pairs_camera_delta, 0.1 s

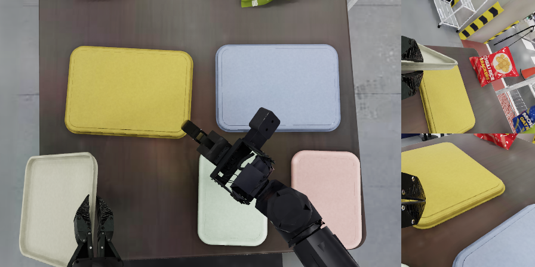R -33 -19 953, -51 -41 76, 59 48 65, 2. L -199 125 754, -19 -79 58, 91 9 41, 13. Camera 851, 1 -10 -99

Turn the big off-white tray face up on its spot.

R: position x=+11 y=-29 z=+17 rotation rx=+0.5 ry=+1.3 rz=+2.2 grip=+1 | L: position x=+23 y=+8 z=+36 rotation rx=+0.3 ry=-3.5 rz=+0.4 grip=-13
